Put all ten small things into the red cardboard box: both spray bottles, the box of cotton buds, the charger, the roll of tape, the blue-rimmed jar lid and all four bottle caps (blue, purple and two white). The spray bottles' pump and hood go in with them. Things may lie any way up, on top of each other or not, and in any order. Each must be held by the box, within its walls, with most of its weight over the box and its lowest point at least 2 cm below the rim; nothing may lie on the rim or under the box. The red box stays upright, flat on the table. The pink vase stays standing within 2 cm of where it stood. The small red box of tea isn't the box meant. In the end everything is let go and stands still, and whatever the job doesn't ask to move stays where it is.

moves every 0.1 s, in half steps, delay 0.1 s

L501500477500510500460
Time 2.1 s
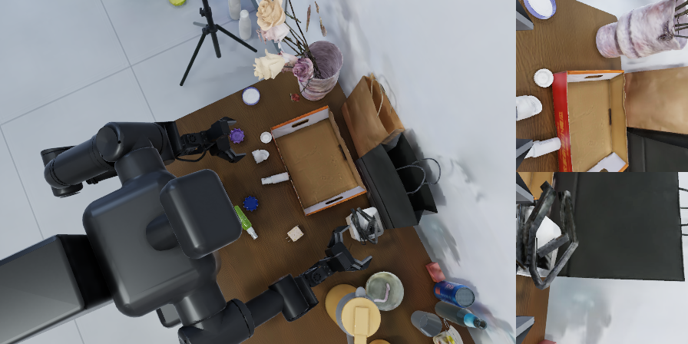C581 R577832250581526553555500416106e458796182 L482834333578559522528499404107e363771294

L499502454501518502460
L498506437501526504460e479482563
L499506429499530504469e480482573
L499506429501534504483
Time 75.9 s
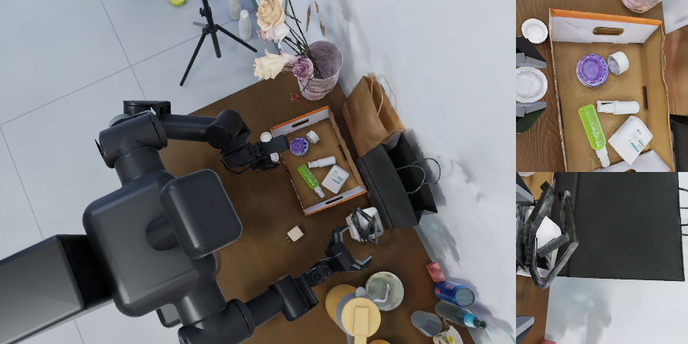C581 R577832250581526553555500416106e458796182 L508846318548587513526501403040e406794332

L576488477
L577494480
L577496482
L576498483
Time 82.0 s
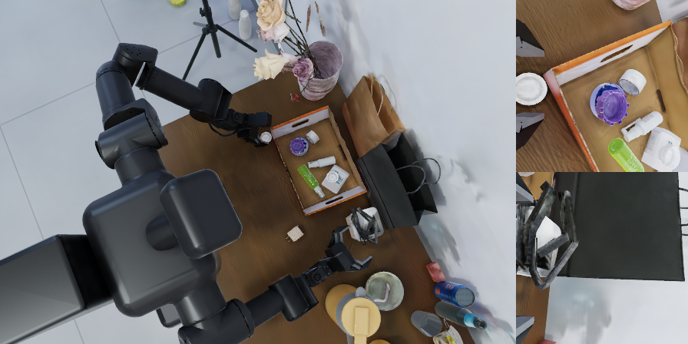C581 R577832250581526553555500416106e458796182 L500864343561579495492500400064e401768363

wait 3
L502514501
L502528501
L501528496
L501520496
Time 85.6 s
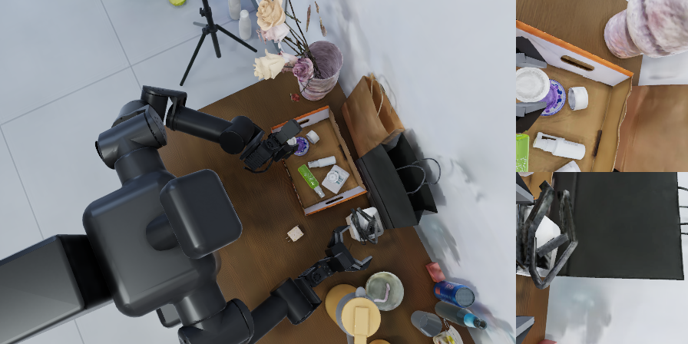C581 R577832250581526553555500416106e465794173 L523847334548579538562500421039e417791341

L568504531
L568504531
L567504533
L567504533
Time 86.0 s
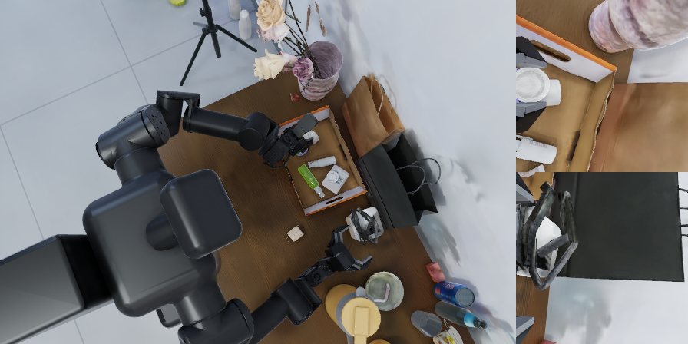C581 R577832251581526553555500416106e466794172 L535849339547579539564500424039e428792339

L564514530
Re510496488 L563522527
Re510496488 L546540520
L535550515
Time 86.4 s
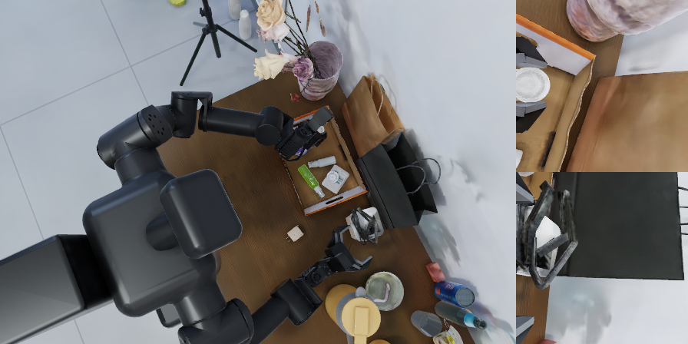C581 R577832250581526553555500416106e466793171 L547854345547579539564499424039e439791337

L519560506
L510558501
L505544497
L502530499
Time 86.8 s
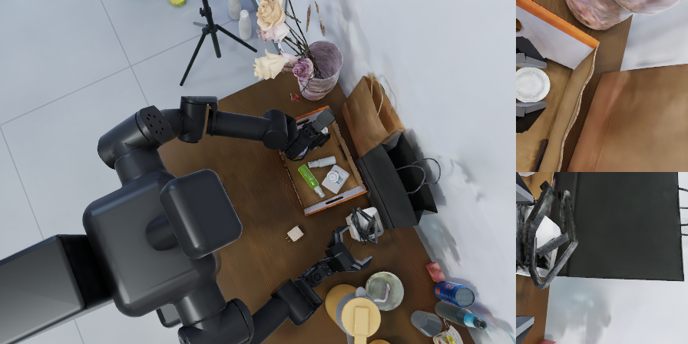C581 R577832250581526553555500416106e467793171 L551865347547579540565499424039e445791334

L504514499500500500514
L501506498500502500513
L503500497500502500511
hold
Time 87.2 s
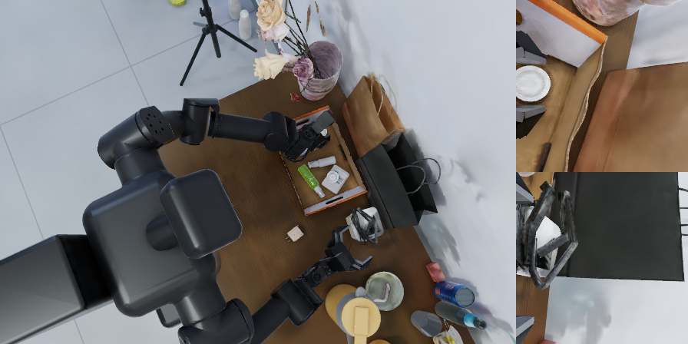C581 R577832250581526553555500416106e467793170 L551868347547579539564500423049e446791333

L498476493
L495452484
L492436479501508498500
L488434478501516498500
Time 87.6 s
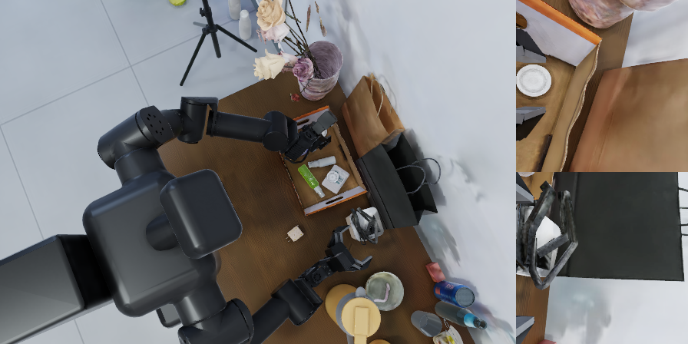C581 R577832250581526553555500416106e467793170 L550862344548579539563500423051e444791335

L486440483501518498500e471488541
L482440484501522498540e470484543
L477436480502526499540
L479438481501522498540
